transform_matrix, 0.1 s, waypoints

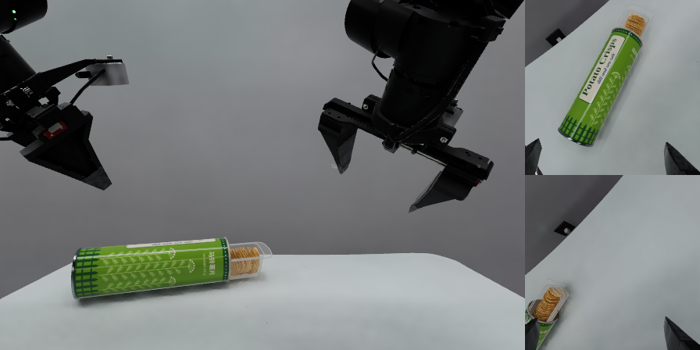R 342 -147 158, 67 4 -74, -46 -76 -46, 88. L 312 190 175, 56 -37 -74, -69 -70 -17, 88. Camera -23 -16 187, 100 2 -4, 2 -100 1
right matrix: 0.578 -0.464 0.671 0.342 -0.652 -0.757 0.038 -0.147 0.491 -0.459 -0.741 0.158; gripper: 0.088
left matrix: 0.456 -0.690 0.563 0.312 -0.607 -0.703 -0.371 0.190 0.651 -0.173 -0.739 0.175; gripper: 0.088

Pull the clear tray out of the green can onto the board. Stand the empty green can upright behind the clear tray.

right matrix: 0.591 -0.635 0.497 0.368 -0.764 -0.639 0.092 -0.107 0.259 -0.434 -0.863 0.142
left matrix: 0.463 -0.790 0.403 0.335 -0.747 -0.592 -0.302 0.183 0.477 -0.161 -0.864 0.164
